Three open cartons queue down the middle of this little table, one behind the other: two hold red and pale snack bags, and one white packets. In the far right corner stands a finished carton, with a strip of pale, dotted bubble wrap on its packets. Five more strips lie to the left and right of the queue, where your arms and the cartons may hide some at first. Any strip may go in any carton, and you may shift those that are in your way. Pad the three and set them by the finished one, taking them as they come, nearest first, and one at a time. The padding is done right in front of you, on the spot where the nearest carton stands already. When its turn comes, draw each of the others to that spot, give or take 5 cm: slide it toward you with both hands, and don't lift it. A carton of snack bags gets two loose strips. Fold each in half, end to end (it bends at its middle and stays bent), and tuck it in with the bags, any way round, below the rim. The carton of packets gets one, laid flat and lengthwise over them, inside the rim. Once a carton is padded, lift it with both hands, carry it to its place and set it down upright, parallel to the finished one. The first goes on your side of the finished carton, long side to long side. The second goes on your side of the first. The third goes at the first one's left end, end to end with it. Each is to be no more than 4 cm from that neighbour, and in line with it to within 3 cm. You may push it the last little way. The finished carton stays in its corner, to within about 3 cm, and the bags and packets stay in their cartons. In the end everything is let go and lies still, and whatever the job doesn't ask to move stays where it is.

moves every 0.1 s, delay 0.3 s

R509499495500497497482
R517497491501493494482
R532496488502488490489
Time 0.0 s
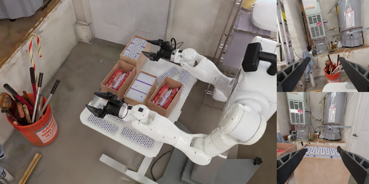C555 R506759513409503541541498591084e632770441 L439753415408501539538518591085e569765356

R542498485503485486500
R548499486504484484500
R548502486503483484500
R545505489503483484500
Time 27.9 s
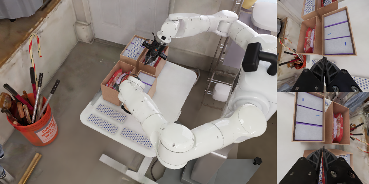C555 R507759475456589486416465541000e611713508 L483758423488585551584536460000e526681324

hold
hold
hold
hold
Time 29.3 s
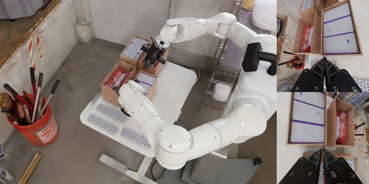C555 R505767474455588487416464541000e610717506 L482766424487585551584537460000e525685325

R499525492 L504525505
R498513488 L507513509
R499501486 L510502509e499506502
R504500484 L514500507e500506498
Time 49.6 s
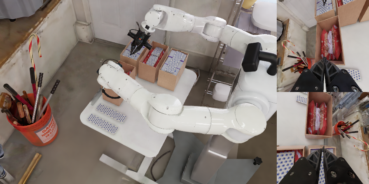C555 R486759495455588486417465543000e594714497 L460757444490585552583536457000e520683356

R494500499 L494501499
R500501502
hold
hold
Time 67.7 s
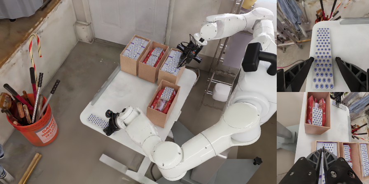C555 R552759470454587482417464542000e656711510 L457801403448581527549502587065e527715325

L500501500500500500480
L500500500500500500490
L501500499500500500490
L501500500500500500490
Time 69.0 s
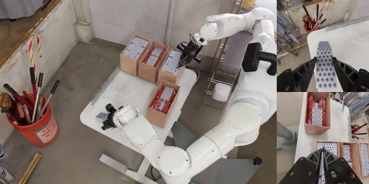C555 R552759470454587482417464542000e656711510 L462784403462582542576502565046e530705315

L541475485500526500490
L542476485500527500490
L541475486500527501490
L541476486500526501490
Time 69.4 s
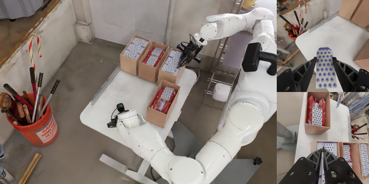C555 R552759470454587482417464542000e656711510 L478773397482583553595502530046e538698304

L542476486501526501490
L540477486501526500490
L538478487500525500490
L528482491500519501490
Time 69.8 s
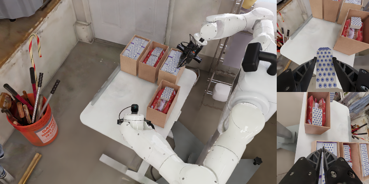C555 R552759470454587482417464542000e656711510 L497765391504583556600501491046e544696297

L520486494500513501490
L510492497500507501490
L502495500
L499498501
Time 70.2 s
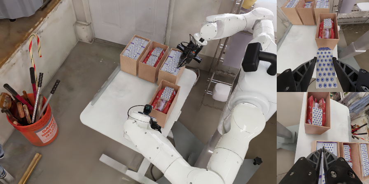C555 R552759470454587482417464542000e656711510 L511758386522583551592500460046e548695295

L499498501
L499498500
L499498500
hold
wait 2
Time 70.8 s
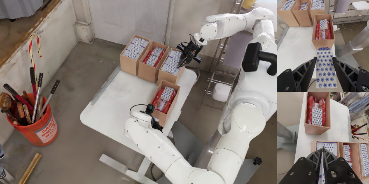C555 R552759470454587482417464542000e655712510 L513757386524583550590501456046e548695294

hold
R497502490 L504500509
R493504480499499500500 L509501518
R490505467 L516501531
R488505464 L520502538
R489504465 L523504540
R491503470 L523505539
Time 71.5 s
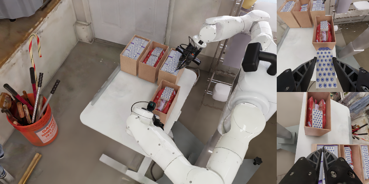C555 R550760466454587482417465542000e651716510 L514756391523583551590502457046e546695296

R495501483 L522508538
R499500492 L521510538500500499490
L520512537
L521512536
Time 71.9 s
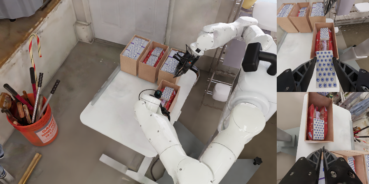C555 R546762455454587481416465542000e641723509 L522758406522583551590502457046e539694302

L516515527e485513521
L512518519e490515515
L505520508
L502520500
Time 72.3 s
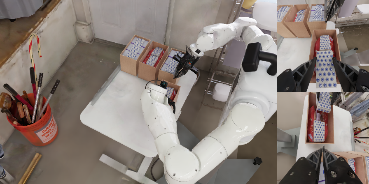C555 R545762454454587481416465542000e640724509 L529762421523583551590502457046e532696311

L497517493
L496515489
L496514491
L498515494
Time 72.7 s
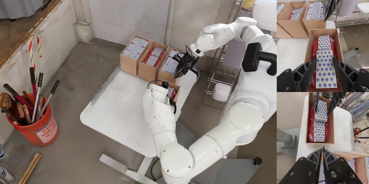C555 R546762454454587481416465542000e640724509 L531768424523583551590502457046e529700315

L499510497
L499505498
L500502499
L500502499
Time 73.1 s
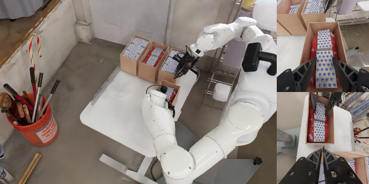C555 R546762454454587481416465542000e640724509 L530773421523583551590501457046e530701314

L500502499
L500502499
hold
hold
L500500500500500500514
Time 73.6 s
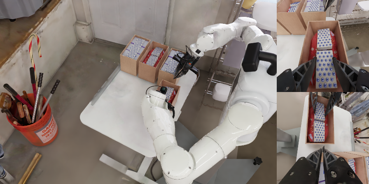C555 R546762454454587481416465542000e640724509 L529774421523583551590501457046e530701314

L500500500500500500514
L500500500500500500510
hold
hold
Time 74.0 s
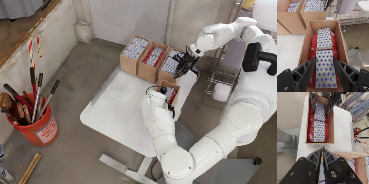C555 R546762454454587481416465542000e640724509 L529774421523583551590501457052e530701314

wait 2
L499489498
L498479496
L493465488501500506500
L490457480501500510500
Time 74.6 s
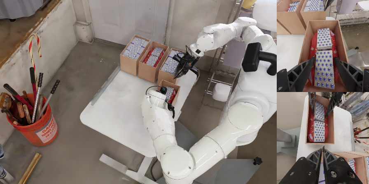C555 R546762454454587481416465542000e640724509 L529774421524583551590501457057e531701313

L485472470501499519500
L481490464500498527500
L490500468499498522500
L495501477500499515500
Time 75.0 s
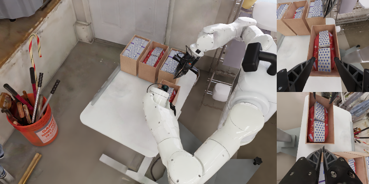C555 R546762454454587481416465542000e640724509 L526762414514585551590511457057e536697306

L498501488500500507500
L502501496
hold
hold
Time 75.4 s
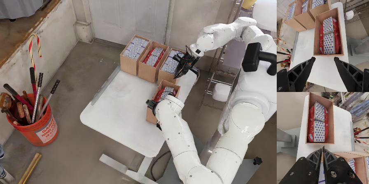C555 R546762454454587481416465542000e640724509 L520761403489586550584535459057e547696295

hold
R498508499 L500508503500500500460
R496517499 L499517505500500500460
R498528498 L500527503500500499460
R500534498 L501533501500500499475
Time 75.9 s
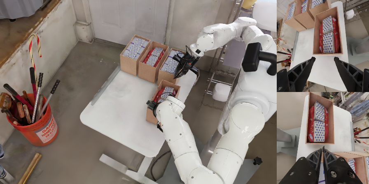C555 R545762454454586481416464542000e640724509 L521761403488585550584536459051e548696295

R500527494 L504526504499500499489
R498517491 L507516508
R496504490 L505503510
R496497489 L505497508
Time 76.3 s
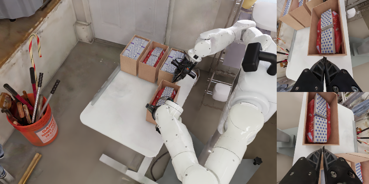C555 R544772453453586481416464541000e641728507 L520771404488585551584536460000e545697297

R498481490 L506481508
R499469491 L507468508502502500500
R498467492500497502500 L506465509503503501500
R499472492500497502500 L506470509503503500500
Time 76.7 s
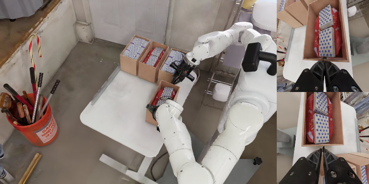C555 R543774452455587483417465543000e638729507 L520773405487587548585534461000e543698299

R500483491499497501500 L507481508503503499500
R500492491498497501500 L507490508502503500500
R502497491498497500500 L509495507502504500500
R502498491 L509495508502504500500
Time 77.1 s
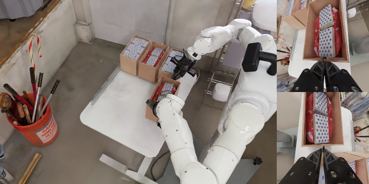C555 R542764452454587484417464543000e635726508 L520764405487587548585535461000e544696298

R502499492e498505498 L509495508502504499500
R501499492 L509495508502504499500
R501498492 L509495508502503499500
R501498492 L508495508503503500500
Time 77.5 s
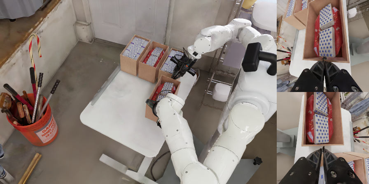C555 R542763452454587483417464543000e634726508 L520763405486587548585535461000e544696298

R501498492 L508495508503503500500
R493499497 L501496514502504499500
R484500503 L492497519502504499500
R471501512 L478498529502504499500
